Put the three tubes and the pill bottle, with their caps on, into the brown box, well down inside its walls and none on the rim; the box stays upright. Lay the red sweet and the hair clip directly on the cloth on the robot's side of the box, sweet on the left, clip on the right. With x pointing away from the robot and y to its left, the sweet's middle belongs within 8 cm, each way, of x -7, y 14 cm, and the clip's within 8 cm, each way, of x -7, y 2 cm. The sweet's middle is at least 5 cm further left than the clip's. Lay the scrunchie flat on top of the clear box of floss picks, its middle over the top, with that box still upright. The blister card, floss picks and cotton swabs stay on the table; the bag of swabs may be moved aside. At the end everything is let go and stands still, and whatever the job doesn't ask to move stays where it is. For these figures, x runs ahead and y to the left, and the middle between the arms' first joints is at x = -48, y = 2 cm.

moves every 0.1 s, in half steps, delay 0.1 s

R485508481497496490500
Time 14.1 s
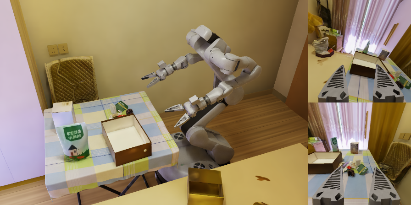C535 R482770708412537468466500594119e638722744 L525766589411534470459470586119e674718657

R471518461494492481500
R458514446492488477500
R451512442491486475500
R457502453493490483500
R455502449493492483500
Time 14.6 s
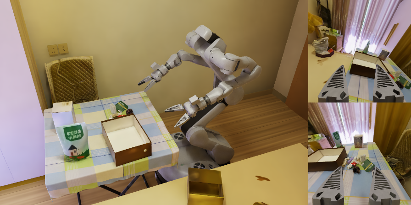C535 R475776698424551460460512591119e619746741 L525766589411534470459470586119e674718657

R453512446492492477500
R456506454494494481500
R455512461501500477492e308540587
R453528458505504465492e285522596
R456528467508506466500e297492644
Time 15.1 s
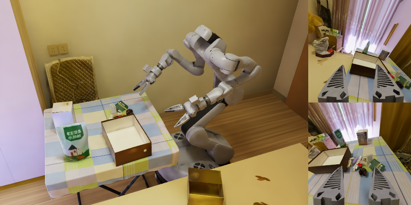C535 R467779686433558453458523588112e588762743 L525766589411534470459470586119e674718657

R451536466512512456492e226366792
R448554477520522445492e157254817
R449592508531536432487e115174765
R449624572541546434491e171186702
R414648670554560442500e252216655
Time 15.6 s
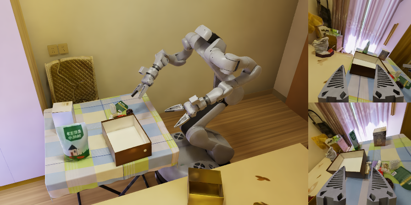C535 R470769652448556436446537576095e555753768 L525766589411534470459470586119e674718657

R383644729558568456500e340262615
R374598725547564474500e413328574
R394518647526542497500e468406537
R443498530512520493500
R464512486510518481491e378380450
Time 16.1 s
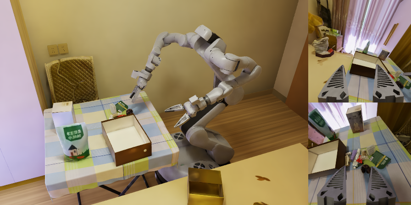C535 R460790677453582467478525594093e525720785 L525766589411534470459470586119e674718657

R448482477510518490491e373366441
R432478474517526486495e344338406
R424484479525534479490e330318373
R414488491532538480490e332312349
R406480512534532488500e364322368
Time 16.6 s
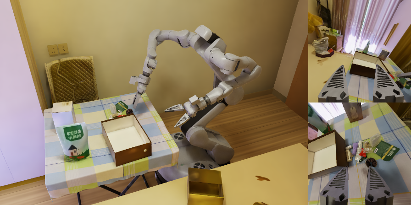C535 R464797668466590472489526596075e509710775 L525766589411534470459470586119e674718657

R394472523536532494491e392344373
R397464512528528500491e426384388
R428460474511514503500
R481498483508508493500
R493504492504504495500
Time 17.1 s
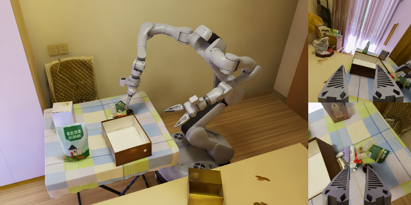C535 R450796668472596496511507599064e490688752 L525766589411534470459470586119e674718657

R496504493504502495493
R497506495504504495493e491486471
R494504494504506495500
R492500491504506495500
R493504492506506494500
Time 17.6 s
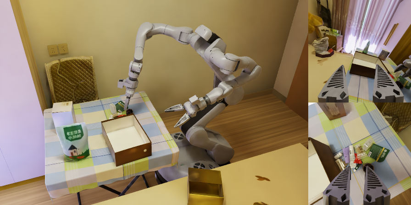C535 R449798667477597501516503599057e488686745 L525766589411534470459470586119e674718657

R497506495504504495500
R498502497
hold
hold
hold
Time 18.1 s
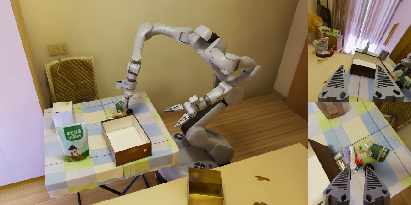C535 R448798666479598504518500598057e487686740 L525766589411534470459470586119e674718657

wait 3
R494526501501502502500
R488554500502506503500
R488566502502506503500
R489558501500504504500e502548492
R490546503e504544495
R494540506500504500500
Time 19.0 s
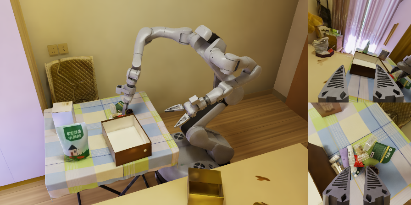C535 R446810666477597505521500598057e487693737 L525766589411534470459470586119e674718657

R492524502
R494518497
R494518497
R495516498
R496514500
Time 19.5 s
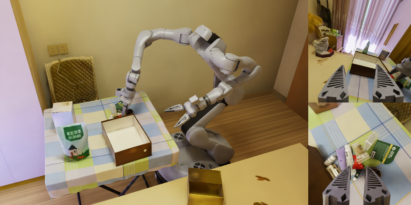C535 R444815666477597505523500597057e488698736 L525766589411534470459470586119e674718657

R496512500
R496512500
R497514502
R497514502e503518501
R497512502e504518503
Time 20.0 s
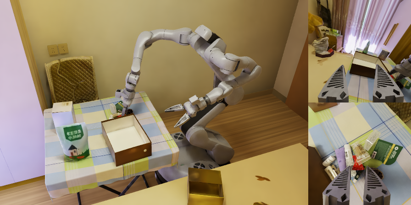C535 R444818666477597505523500597057e488699736 L525766589411534470459470586119e674718657

R497508504501500502495
R497502504501500502495
R498500501501500502492
R497500499500498500492
R499500498500498500492
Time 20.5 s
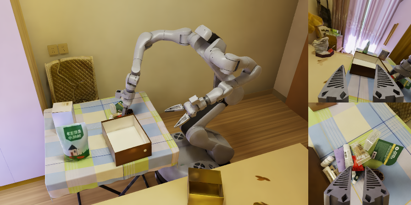C535 R444819667477597506523500597047e488701736 L525766589411534470459470586119e674718657

R497500499500500500492
R497500499500500500492
R498500501500500500492
R500500500500500500492
R500500500500500500495
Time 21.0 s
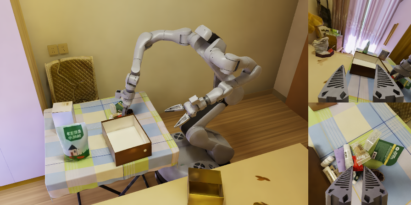C535 R443819666477597506523500597038e488701736 L525766589411534470459470586119e674718657

R500500500500500500495
R500500500500500500506
hold
hold
hold
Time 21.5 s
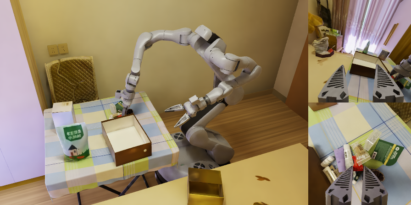C535 R443819666477597506523500597038e488701736 L525766589411534470459470586119e674718657

R522492494
R546484488
R550472483498496501500
R547464482498490501500
R548458484501478502500
R554454486501466502500
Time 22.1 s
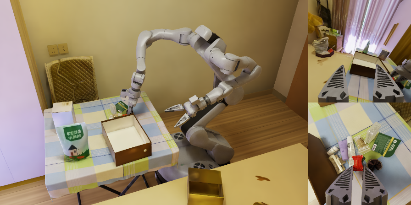C535 R455814663476597504517500599038e488698737 L525766589411534470459470586119e674718657

R561462491500466500500
R564472496500472500500
R566480499500474500500e498456508
R567486492500474500500e496454493
R562482476498474501500
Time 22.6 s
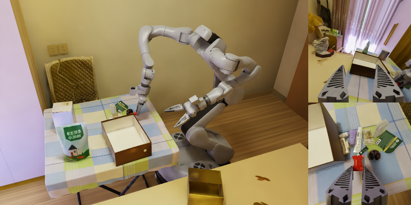C535 R472808661476597498490500599038e487690740 L525766589411534470459470586119e674718657

R564488475500474500500
R558498465501476502500
R552504454501476502500e494478444
R553508447500476500500e496476436
R531502466500484500500
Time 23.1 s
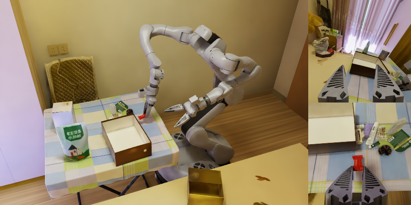C535 R487807652477597492468500595038e486685732 L525766589411534470459470586119e674718657

R523506464502486499500
R526512449502484499500
R536518438500480500500
R529514461502486499500e505496451
R525514458502488499500e507498450
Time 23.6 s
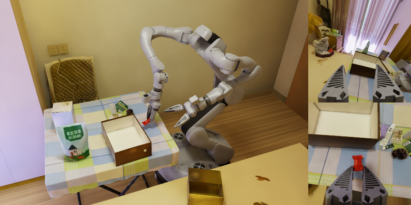C535 R494809639478597489454500589038e487686720 L525766589411534470459470586119e674718657

R522514446500484500500
R529516442500484500500
R524512457500488500500
R520514466502490499500
R516514471502490499500
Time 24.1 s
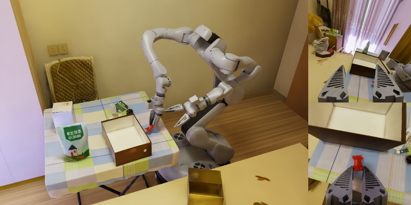C535 R499812627480597486445500583038e489687709 L525766589411534470459470586119e674718657

R515514473500492500500
R511512478
R508508486500496500500
R506510494
R503512498e504498491
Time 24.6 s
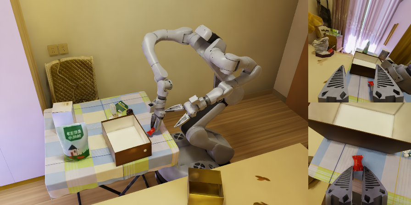C535 R502815622480597485440500580038e490690704 L525766589411534470459470586119e674718657

R500514500e502498492
R497510499
R497510502
R499512503
R499512503
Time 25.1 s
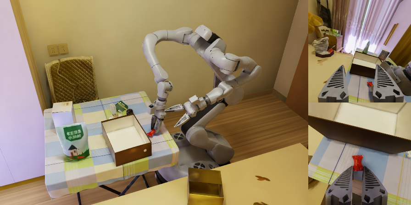C535 R502817621480597485440500580038e491691702 L525766589411534470459470586119e674718657

R499508503500500500520
R499504503500500500520
R499502503500500500511
R497502504
R497502504
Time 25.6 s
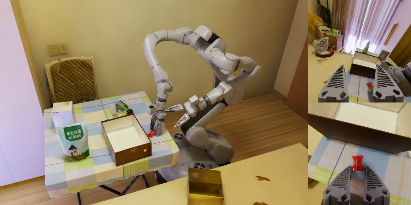C535 R502818621481597485440500580056e491691702 L525766589411534470459470586119e674718657

R497502504
hold
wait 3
R498470508
R495440516
R476444532
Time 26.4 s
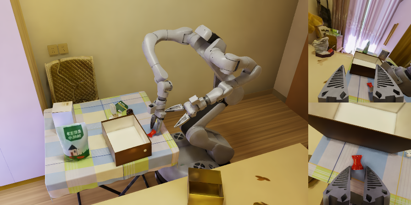C535 R502815623481597485439500580056e490689704 L525766589411534470459470586119e674718657

R461462549
R456470557
R470480533
R468484532500504500500
R458486544499504498500
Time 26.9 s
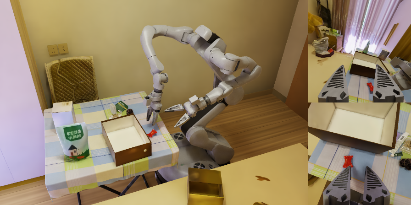C535 R495807633481597485440500580056e487680716 L525766589411534470459470586119e674718657

R449482552497506499500
R468486532
R467490530497508499495
R456494541497510499495
R445492549495514498500
